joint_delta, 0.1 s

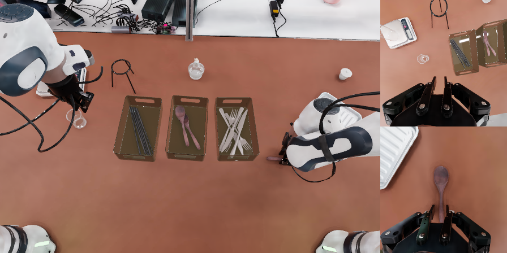R joints 21 8 3 -158 7 161 115, 335 -374 21, -8 1 -100, -99 14 8, 35. L joints -11 -17 -14 -139 -4 122 -8, 403 345 264, 0 0 -100, -24 -97 0, 27. Camera -5 5 961, 45 -1 -89, 1 -100 2

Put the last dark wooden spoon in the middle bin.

R501523507512510508496496 L500500500500500500500501
